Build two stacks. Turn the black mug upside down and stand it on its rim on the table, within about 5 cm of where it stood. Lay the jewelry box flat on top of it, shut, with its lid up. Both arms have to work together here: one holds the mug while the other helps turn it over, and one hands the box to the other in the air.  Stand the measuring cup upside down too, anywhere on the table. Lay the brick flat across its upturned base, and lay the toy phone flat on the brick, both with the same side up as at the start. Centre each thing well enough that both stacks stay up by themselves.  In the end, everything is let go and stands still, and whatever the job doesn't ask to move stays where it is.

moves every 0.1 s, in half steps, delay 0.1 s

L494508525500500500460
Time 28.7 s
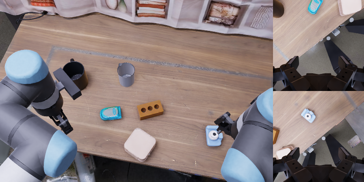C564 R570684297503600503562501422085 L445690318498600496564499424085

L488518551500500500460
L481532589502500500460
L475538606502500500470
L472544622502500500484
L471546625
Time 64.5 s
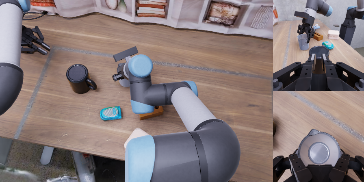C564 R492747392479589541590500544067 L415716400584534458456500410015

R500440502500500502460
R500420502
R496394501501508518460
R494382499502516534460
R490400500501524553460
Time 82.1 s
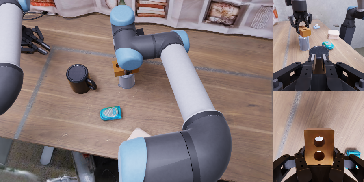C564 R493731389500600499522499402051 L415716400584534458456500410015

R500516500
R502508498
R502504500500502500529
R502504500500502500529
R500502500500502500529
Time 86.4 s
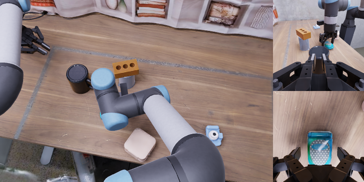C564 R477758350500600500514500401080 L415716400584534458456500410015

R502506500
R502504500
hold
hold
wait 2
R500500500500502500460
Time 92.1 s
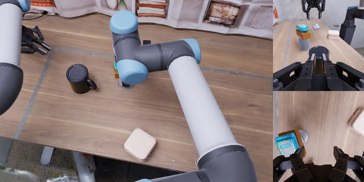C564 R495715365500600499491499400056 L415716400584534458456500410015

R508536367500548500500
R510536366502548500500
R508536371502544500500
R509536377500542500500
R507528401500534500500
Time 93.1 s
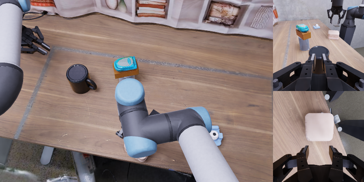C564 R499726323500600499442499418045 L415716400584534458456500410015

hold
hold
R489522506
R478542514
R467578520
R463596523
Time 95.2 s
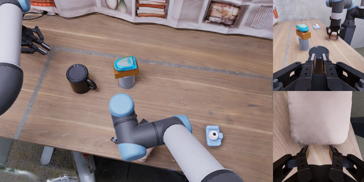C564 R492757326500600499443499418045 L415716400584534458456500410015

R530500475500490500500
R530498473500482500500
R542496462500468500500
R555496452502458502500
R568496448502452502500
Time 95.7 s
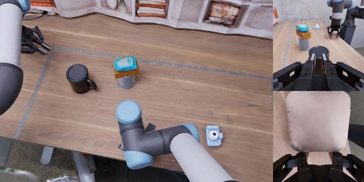C564 R499757319500600499455499411045 L415716400584534458456500410015

R573496451502450502500
R585494463500466500500
R595494472500480500500
R600496481
R603496482
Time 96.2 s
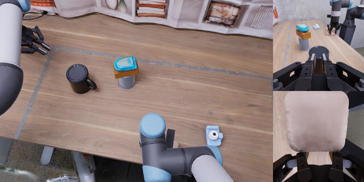C564 R517757310500600499481499402045 L415716400584534458456500410015

R603496484
R603496484502504500500
R602498491502520500500
R603496497502536500500
R603496495502548500500
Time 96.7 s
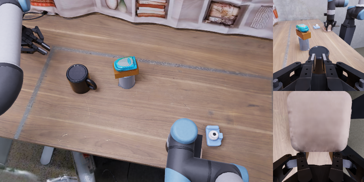C564 R540757306500600499475499403045 L415716400584534458456500410015

R602496489502550500500
R588498481500542500500
R577496479500532500500
R555498478500516500500
R543498480502508500500
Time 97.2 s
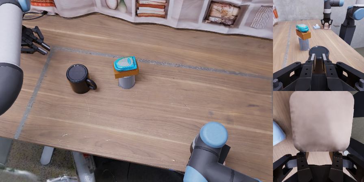C564 R560757303499600499446499416045 L415716400584534458456500410015

R522498488
R511496494
R502496500
hold
hold
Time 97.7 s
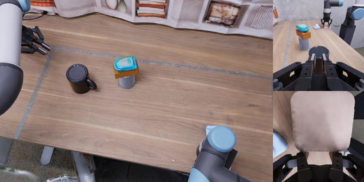C564 R563757301499600499444499417045 L415716400584534458456500410015

hold
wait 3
R493474507
R486446513
R488416514495508507500
R493406509489516516500
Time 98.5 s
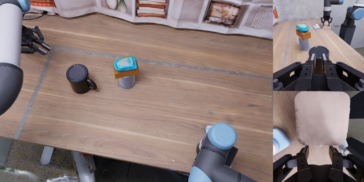C564 R562751302499600499444498417045 L415716400584534458456500410015

R519430493481532532500
R539460477475540541500
R553484467471546546540
R553484469471544546540
R553484469471544546539
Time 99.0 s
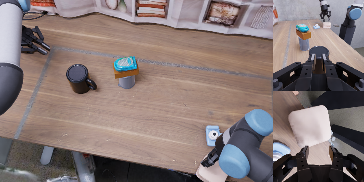C564 R568739297470594485429468438052 L415716400584534458456500410015

R553484469471544546526
R553482469469542546514
R553484469471544546500
R553486469472544547500
R553488469472546547500
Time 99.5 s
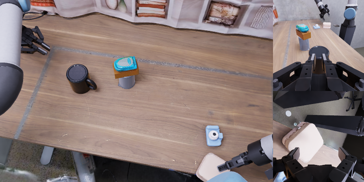C564 R579735290433572483433431474085 L415716400584534458456500410015

R547498468478546548500
R541508467484548547500
R527528467496552547500
R519542466502552546500
R506558466511554543500
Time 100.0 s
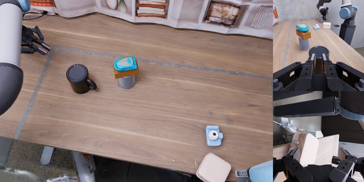C564 R588737282408540507461408505085 L415716400584534458456500410015

R500566465515554540500
R494570466519554537500
R494568466519552537500
R496554474515542530500
R497544480512534524500
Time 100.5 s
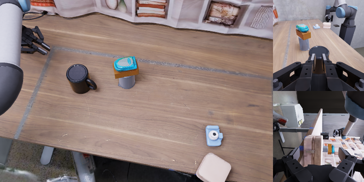C564 R588751274413508548493400503085 L415716400584534458456500410015

R498524490506518511500
R499512496503508506500
hold
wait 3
R482500513
R464498524
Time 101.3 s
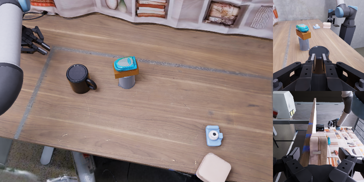C564 R588755273418499558501400499085 L415716400584534458456500410015

R446498538
R442498542
R450500537
R460500527
R471500519500500498489
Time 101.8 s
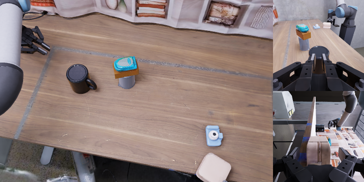C564 R577755280418499558501400499085 L415716400584534458456500410015

R473498519500500500489
R484498511500500500489
R493500505
hold
hold
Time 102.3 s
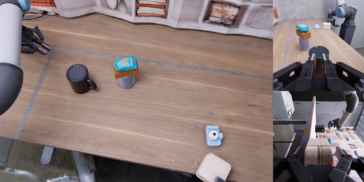C564 R573755283418499558501400499074 L415716400584534458456500410015

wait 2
R500500500500498498460
R500500498500498498460
R500498498500500500460
R502494500500500500460
R500480500500500500460
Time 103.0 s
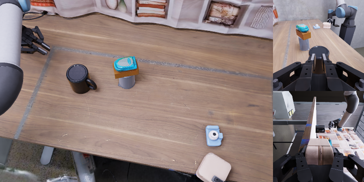C564 R572755283418499557500400499048 L415716400584534458456500410015

R500466500500500500460
R495434505500500500460
R490412510
R456398530500492500490 L516492485487498504540
R427400547502484500490 L534484472475496510540
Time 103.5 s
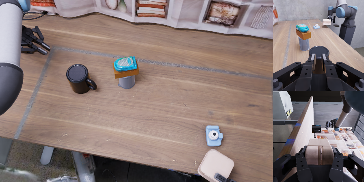C564 R571742285418499557501400499048 L415716400584534458456499410015

R397412562502474500490 L558472449456494518540
R390422568504470497490 L571464439447494521540
R384432569502466498490 L581458429437492523540
R384432571504466497490 L583456429437492525530
R384434569504466499490 L585454429437492525519
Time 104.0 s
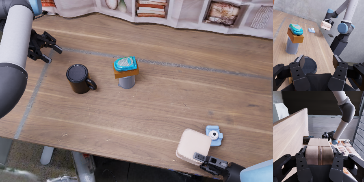C564 R548723299408499539500400498048 L429710388582529450463460416067

R384434571504466499490 L585454429437492525507
R382432571504466499490 L585456429435490525500
R382432571504466499490 L583456427435490525500
R384432571504466499490 L583456427435492525500
R384434571502466500490 L583456429437492523500
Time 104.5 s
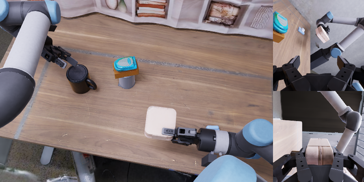C564 R522708315401499513501400495048 L448701372581518444481418446080

R386436568502466498490 L582458431439492523500
R389438566502466500490 L580458434441492522500
R410448554504472499490 L564466444452494518500
R428460543502480500490 L551472457462496515500
R463480523502490500490 L527486477481498507500
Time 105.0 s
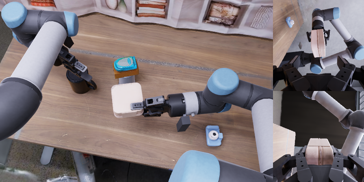C564 R498695329401499488501400493048 L464692357582506443498401487080

R485492509 L512492490492500503500
hold
hold
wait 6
L525502481498500500500
L551504465498498498500
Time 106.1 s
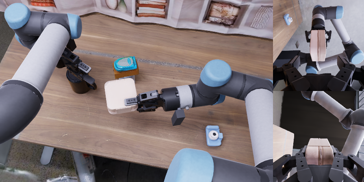C564 R495693331401500485502400493048 L467691355582505444501400493080

L568504456
L562504461
L550502469500500500484
L538502475500500500484
L520502486500500500485
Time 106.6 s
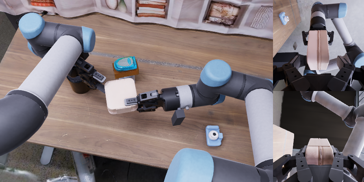C564 R495693331401500485502400493048 L480692347583503444500400494073

L509502494
hold
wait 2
L500500502500500500492
L500502502500500500492
L500502502500500500485
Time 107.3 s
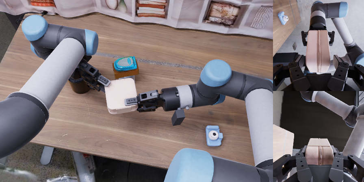C564 R495693331401500485502400493048 L481692346583503444500400494060

L500502502500500500493
L500502500500500500493
hold
hold
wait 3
R500500500500500500537 L500500500500500500460
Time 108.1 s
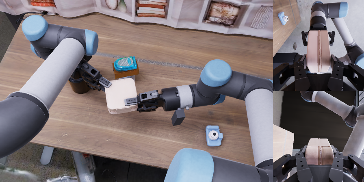C564 R495693331401500485502400493048 L481692346583504444500400494049

R500500500500500500537 L500500500500500500460
R529500505500500500537 L500500500500500500460
R559500510500500500531 L500500500500500500460
R600502515500500500518 L500500500500500500460
R618502516498500500505 L500500500500500500460
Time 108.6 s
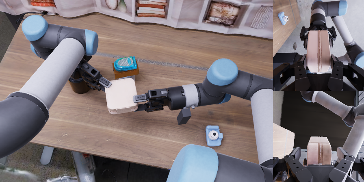C564 R501693332401500485502400493082 L481692346583504444500400494047

R610506514 L479510518498496500490
R587508509 L455518534498490500490
R545508502 L421532558498484500490
R520504501 L404538569498482502490
L392546581498480502490
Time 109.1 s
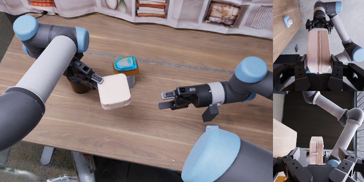C564 R521694335401499485502400493085 L472696352586503450501400495047

L391546584498478500490
L389546584498478500490
L386546582498478500490
L386546582498478502490
L386546582498478500490
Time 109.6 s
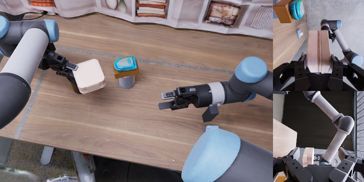C564 R521694335401499485502400494085 L448706371593503465502400497047

L392544581498480500490
L394544579498480500490
L413536564498484500490
L431528548498486500490
L464514524498492500490
